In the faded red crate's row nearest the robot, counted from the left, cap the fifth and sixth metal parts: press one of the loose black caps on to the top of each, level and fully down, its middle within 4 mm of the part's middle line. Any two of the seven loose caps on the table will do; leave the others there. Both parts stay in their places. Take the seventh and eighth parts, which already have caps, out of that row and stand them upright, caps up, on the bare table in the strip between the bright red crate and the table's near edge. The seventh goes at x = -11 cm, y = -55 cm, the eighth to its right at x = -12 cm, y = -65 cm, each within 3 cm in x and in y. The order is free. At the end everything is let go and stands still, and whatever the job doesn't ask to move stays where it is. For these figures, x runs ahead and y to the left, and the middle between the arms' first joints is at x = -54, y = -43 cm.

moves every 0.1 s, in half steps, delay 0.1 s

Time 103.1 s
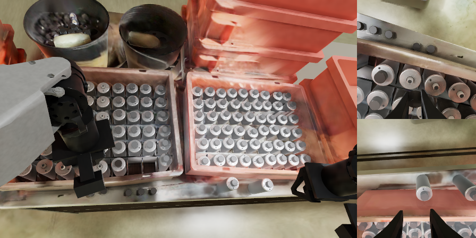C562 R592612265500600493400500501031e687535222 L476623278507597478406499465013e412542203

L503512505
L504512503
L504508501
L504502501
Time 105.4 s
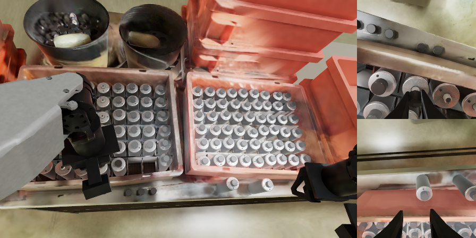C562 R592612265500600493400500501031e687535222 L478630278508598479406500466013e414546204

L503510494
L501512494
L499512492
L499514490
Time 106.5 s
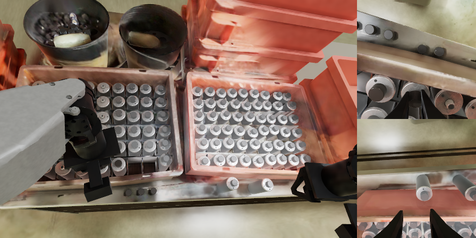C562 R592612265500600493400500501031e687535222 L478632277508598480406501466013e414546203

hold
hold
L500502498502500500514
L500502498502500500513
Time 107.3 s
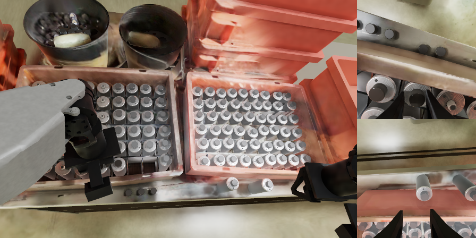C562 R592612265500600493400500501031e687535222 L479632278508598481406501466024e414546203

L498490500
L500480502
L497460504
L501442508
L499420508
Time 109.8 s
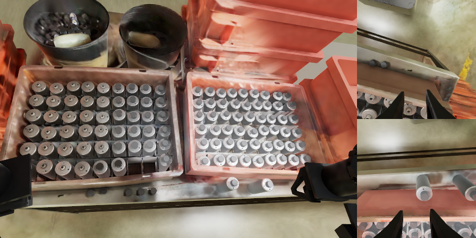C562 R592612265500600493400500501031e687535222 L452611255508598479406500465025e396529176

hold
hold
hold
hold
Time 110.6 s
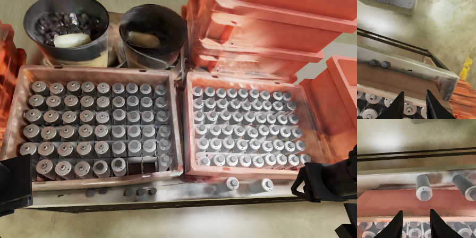C562 R592612265500600493400500501031e687535222 L452611255508598480406500465025e396529176

done
